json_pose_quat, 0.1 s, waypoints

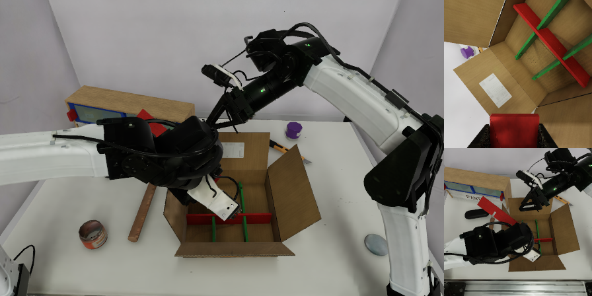R 285 6 323, -23 82 -53, -80 15 58, 50. L 211 10 229, 55 -35 -76, -47 62 -63, 43. Camera -183 -18 678, 74 0 -67, 2 -100 2
{"right": {"position": [0.285, 0.006, 0.323], "rotation": [0.132, -0.453, 0.747, 0.468], "gripper": 0.050}, "left": {"position": [0.211, 0.010, 0.229], "rotation": [0.207, -0.334, 0.875, -0.281], "gripper": 0.043}}

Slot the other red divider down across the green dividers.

{"right": {"position": [0.284, 0.008, 0.321], "rotation": [0.137, -0.452, 0.749, 0.465]}, "left": {"position": [0.218, -0.016, 0.254], "rotation": [0.242, -0.326, 0.857, -0.319], "gripper": 0.033}}
